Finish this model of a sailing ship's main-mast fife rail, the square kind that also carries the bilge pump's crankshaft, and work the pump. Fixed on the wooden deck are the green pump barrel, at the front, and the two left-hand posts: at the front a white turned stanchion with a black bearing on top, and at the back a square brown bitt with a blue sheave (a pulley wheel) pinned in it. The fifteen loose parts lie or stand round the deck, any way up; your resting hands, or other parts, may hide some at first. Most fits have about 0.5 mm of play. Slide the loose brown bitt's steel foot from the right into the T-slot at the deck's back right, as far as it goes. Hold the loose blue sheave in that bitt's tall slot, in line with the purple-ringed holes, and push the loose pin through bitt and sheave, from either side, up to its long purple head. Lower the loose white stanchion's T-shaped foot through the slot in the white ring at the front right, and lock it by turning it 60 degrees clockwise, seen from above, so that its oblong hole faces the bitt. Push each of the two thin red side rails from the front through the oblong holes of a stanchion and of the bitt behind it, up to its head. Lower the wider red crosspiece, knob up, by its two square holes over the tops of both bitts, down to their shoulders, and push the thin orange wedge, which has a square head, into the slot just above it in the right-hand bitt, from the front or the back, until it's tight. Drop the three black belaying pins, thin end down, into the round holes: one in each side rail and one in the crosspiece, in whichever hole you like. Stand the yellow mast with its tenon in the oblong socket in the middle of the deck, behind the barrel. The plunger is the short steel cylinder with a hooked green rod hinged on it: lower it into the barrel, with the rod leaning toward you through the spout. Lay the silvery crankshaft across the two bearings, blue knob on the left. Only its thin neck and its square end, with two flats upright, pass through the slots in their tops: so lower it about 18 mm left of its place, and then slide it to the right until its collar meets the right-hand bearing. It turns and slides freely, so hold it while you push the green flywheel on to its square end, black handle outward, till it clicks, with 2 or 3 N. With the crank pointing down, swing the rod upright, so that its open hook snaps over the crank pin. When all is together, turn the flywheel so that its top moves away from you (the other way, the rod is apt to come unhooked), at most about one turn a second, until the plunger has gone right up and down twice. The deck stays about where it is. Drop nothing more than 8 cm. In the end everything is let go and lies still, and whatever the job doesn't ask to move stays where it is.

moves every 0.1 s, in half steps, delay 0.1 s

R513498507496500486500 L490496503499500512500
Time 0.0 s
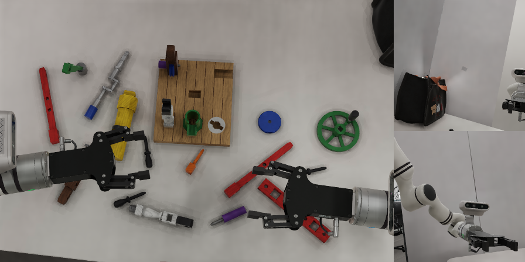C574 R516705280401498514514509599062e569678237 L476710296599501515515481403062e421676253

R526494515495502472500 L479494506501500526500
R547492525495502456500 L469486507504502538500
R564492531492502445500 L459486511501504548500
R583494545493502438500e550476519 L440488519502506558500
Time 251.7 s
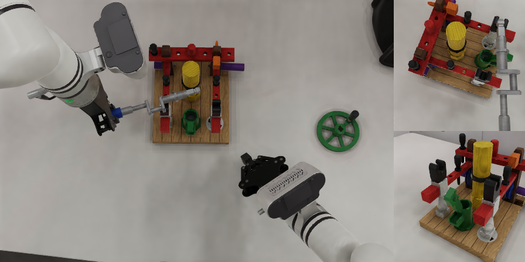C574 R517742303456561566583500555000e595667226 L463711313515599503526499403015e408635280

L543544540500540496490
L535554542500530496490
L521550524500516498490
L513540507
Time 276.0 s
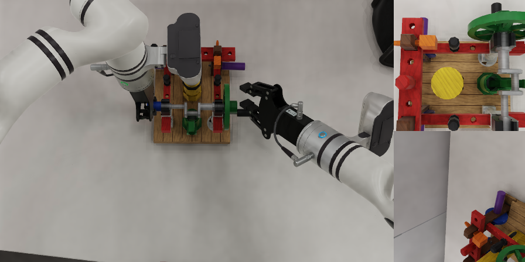C574 R516716323445554563504578437026e599657236 L476729321508600498499498400016e432640286

R500536484469522477500
R501536488471524477500
R495532489476520481500
R493530491480516482500
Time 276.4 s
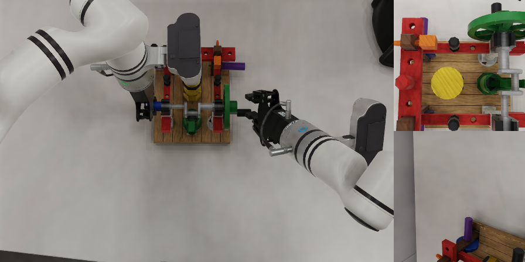C574 R519724321466575557502562421027e590663242 L476729321508600498499498400016e432640286

R495534494482518484500
R494538497484518484500
R488538503489510491500
R483534510
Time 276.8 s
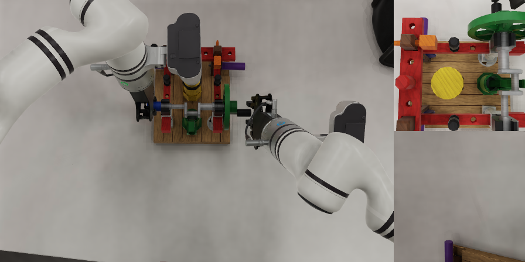C574 R519731320483584551499551414027e579665250 L476729321508600498499498400016e432640286

R489528511
R489522509
R490510505
R492502499
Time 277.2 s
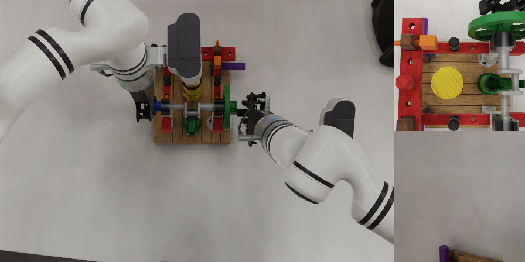C574 R518736322484585550498550414027e576666252 L476729321508600498499498400016e432640286

R494500499500500498473
R496500498500500498473
R496500498500498500486
R496502498500498502488
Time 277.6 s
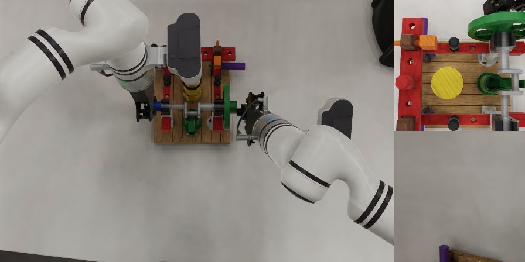C574 R518736323485585550499550414013e575666252 L476729321508600498499498400016e432640286

R496502498500500502488
R496500498500500500488
hold
hold
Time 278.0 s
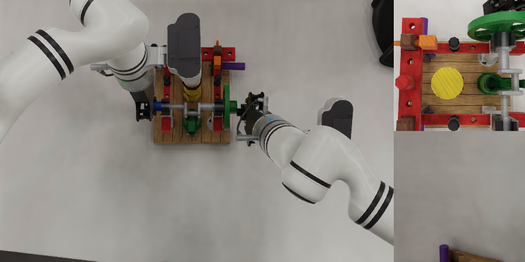C574 R518737323484585550498550414013e575666252 L476729321508600498499498400016e432640286

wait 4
L500500500500500500514
L500500500500500500513
L500500498500500500510
R504500502 L497500492
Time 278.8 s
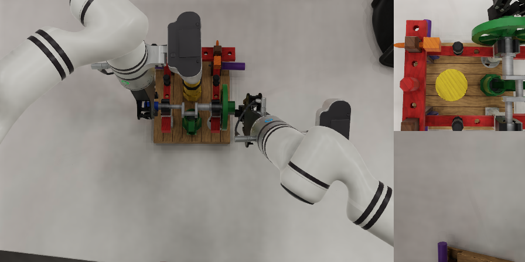C574 R517737322484585550499550414013e575666252 L476729322508600499498500400026e432640286

R504500502 L495500494
R504500502 L498500496
R504500502
R504500502
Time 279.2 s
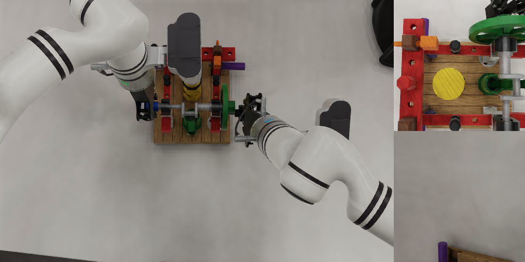C574 R517737322484585550499550414013e575666252 L476729322508600499498499400027e432640286

R504500502
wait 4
R499498512 L500484500
R499496524 L498468500
R495490529 L500446504502498500500
R495486525 L498434504502494500500
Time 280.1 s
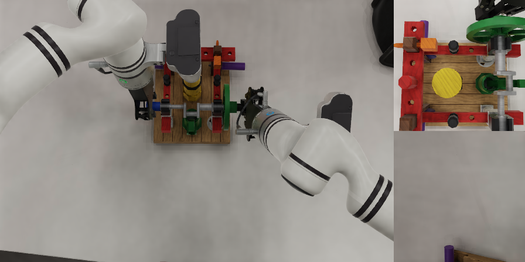C574 R518736326484585550498550414013e574665253 L476724321508600498499498400027e431638286

R496480521 L506428497504474502500
R498474518 L511428491504454504500
R499472512 L519444486506448501473
R501472506 L521462486508444501473
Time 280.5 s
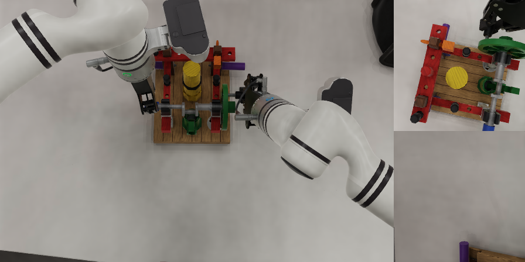C574 R517732329484585550498550414013e573663256 L478711319507600502524500403021e429632287

R500482502 L524492479508444499485
R500494502 L528510479510446499500e514530496
L529530473508444497500e521544494
L533542470508442495500
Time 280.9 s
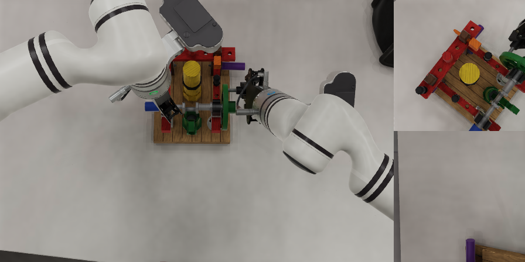C574 R517729330484585550498550414013e574661258 L483709315505599511564506424000e431634287

L529546473508448495500
L527546475506454495500
L524552477505456493500
L524558479507460493500
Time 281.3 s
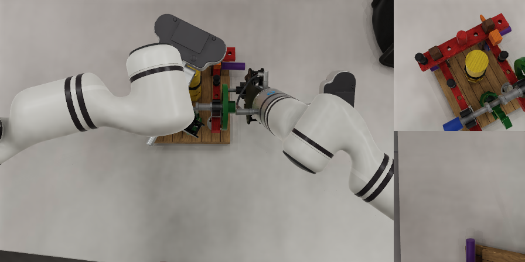C574 R517729330484585550498550414013e574661258 L488718310502598518590506456000e435643285

L524580479507454491500
L524596479509450489500
L518586480505462493500
L515568486503474494500
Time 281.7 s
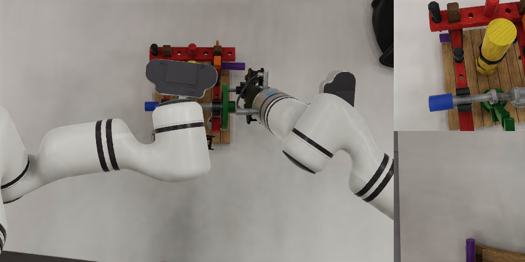C574 R517729330484585550499550414013e573661258 L491735307500597524599502490000e439654280

L510536495502486496500
L504512496
L504500502
L504500502
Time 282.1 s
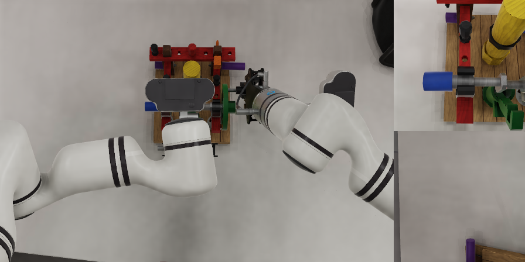C574 R517729330484585550499550414013e573661258 L493741306500597525600500499000e441659276

L504500502
L504498502
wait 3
L500494514
L501488526502500500500
L501482526
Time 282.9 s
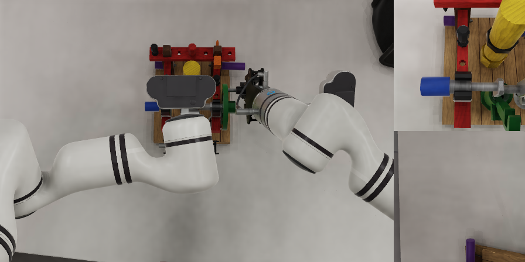C574 R517729330484585550499550414013e573661258 L493741308500597526600500499000e442658277

L500482518
L498482516
L498482514e498476514
L498484516e500476514
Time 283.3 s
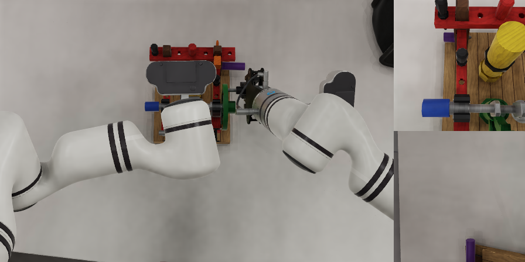C574 R517729330484585550499550414013e573661258 L493737311500597526600500499000e442655279

L498486520
L498486518
L500482514
L500486516
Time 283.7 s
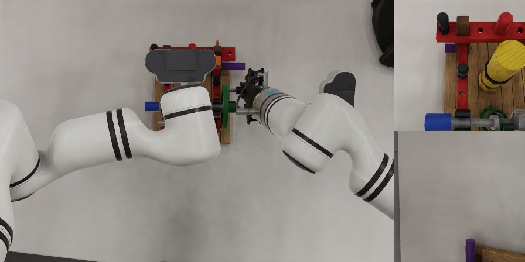C574 R517729330484585550499550414013e573661258 L493734315501597526600500499000e442652281

L498490518
L500494516
L500498514
L501500508
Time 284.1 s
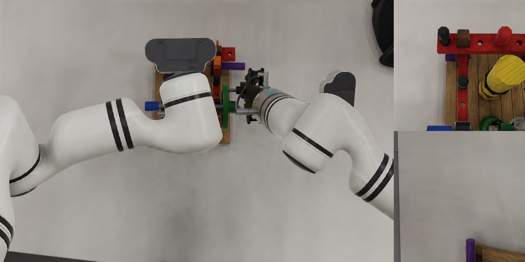C574 R517729330484585550499550414013e573661258 L493732317500597526600500499000e443650282

L501498506
L501498506
L501498506
L500498486
L500498464
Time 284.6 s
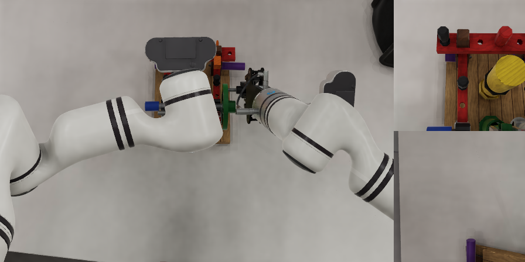C574 R517729330484585550499550414013e573661258 L493732317500597526600500499000e443650282

L491496459500510500500
L486492467498520500500
L480486484498524498500
L481486488498526498500
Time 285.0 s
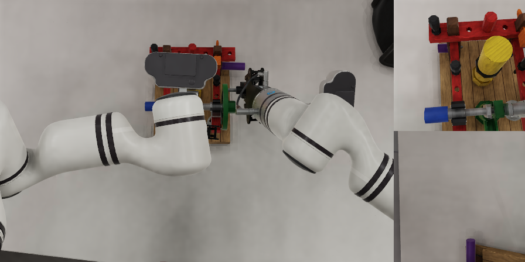C574 R517729330484585550499550414013e573661258 L493730311504596526599499488000e438651281

L483486492500524498500
L485486490500524498500
L483484488500526498500
L483484488502526498500
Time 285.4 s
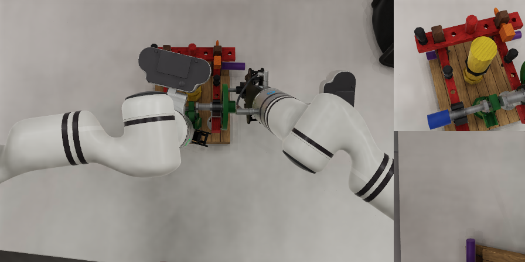C574 R517729330484585550499550414013e573661258 L491727309511596525595497469000e430649282

L483484490502526498500
L483484490502526498500
L483482490502526496500
L485482488504528496500
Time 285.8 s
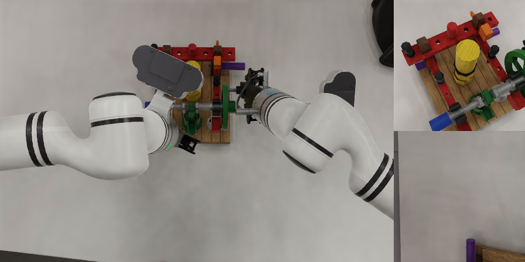C574 R517729330484585550499550414013e573661258 L488723307519595524586496449000e421647281

L483482488504528496500
L483482488504530498500
L481482488506530497500
L483480488506530495500
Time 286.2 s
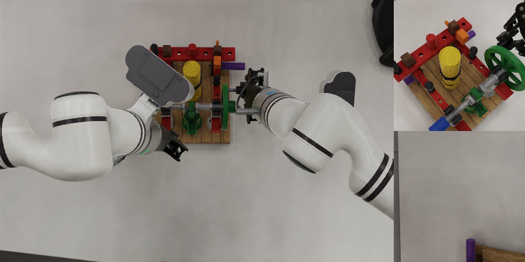C574 R517729330484585550499550414013e573661258 L486718305527594523572497430000e412643279

L481480488506528495500
L481480488508528495500
L482484486506526495500
L483486490506522497500
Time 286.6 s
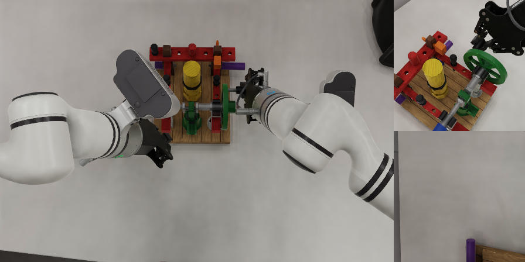C574 R517729330484585550499550414013e573661258 L483714303535591521554499416000e403640275

L489492493502510498500
L495498494
L498502496
L500502496
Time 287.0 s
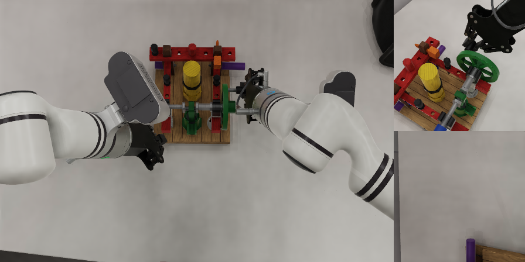C574 R517729330484585550499550414013e573661258 L482712302538590520548500412000e399638273

L498502496
L498502496
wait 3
R502518496
R501536490
R501540476
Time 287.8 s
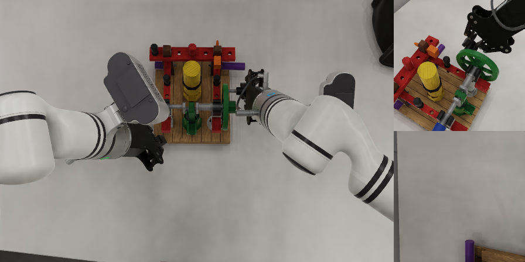C574 R517731330484585550499551414013e574662257 L482713302538590520548499412000e399638273

R498534466
R497520458
R497508454
R499492456
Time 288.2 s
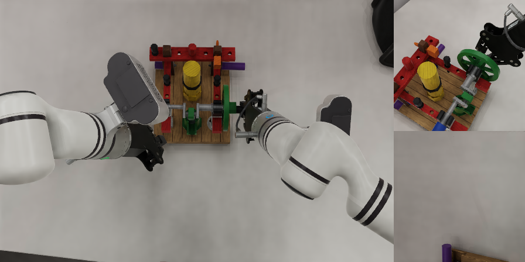C574 R517737323484585550499550414013e575666252 L482713301538590520548499412000e399638273

R500480460
R501468472
R502460480
R501454494
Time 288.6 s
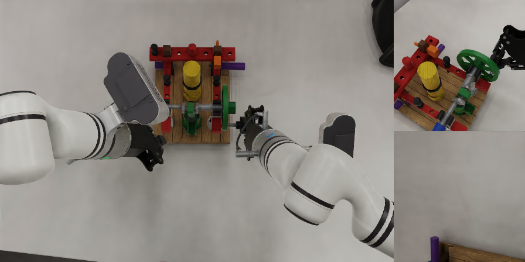C574 R517732315484585550499550414013e577667249 L482713301538590520548499412000e399638273

R501452506
R500456522
R502462534
R501474542
